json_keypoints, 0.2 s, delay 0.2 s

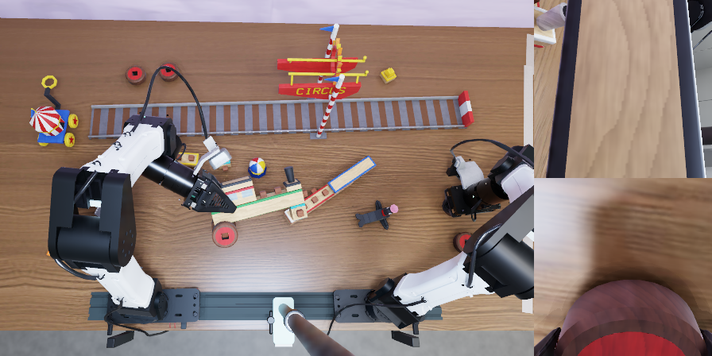R 233 -468 18, 0 0 -100, 15 -99 0, 51. L 202 79 156, -39 -85 -34, -47 -13 87, 31. Camera 40 21 912, 28 -2 -96, 0 -100 2
{"right": {"points": [232.3, -468.1, 138.0, 227.5, -433.2, 17.9, 238.2, -503.3, 18.0]}, "left": {"points": [248.9, 181.7, 196.4, 189.5, 75.9, 178.2, 213.7, 82.5, 133.3]}}

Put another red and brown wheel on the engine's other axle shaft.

{"right": {"points": [225.1, -453.2, 183.1, 227.4, -444.6, 62.5, 230.3, -473.7, 64.0]}, "left": {"points": [248.9, 181.7, 196.4, 196.8, 78.0, 164.4, 206.2, 80.5, 147.0]}}
